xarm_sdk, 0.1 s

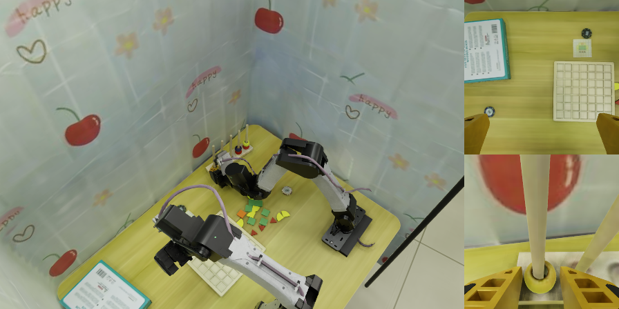R 503 -111 39, 92 -17 -35, -17 -98 1, 32. L 272 271 320, 49 0 -87, -2 -100 -1, 94. Camera -75 471 1211, 39 -46 -80, -76 -65 0
right.set_servo_cartesian([502.9, -111.0, 38.7, 179.1, -69.7, -9.2])
right.set_gripper_position(285)
left.set_servo_cartesian([272.3, 270.6, 320.3, -179.5, -29.5, -1.3])
left.set_gripper_position(850)

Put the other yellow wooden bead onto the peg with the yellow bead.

right.set_servo_cartesian([502.8, -108.9, 38.6, 179.1, -69.6, -8.7])
left.set_servo_cartesian([272.3, 270.6, 320.3, -179.5, -29.6, -1.3])
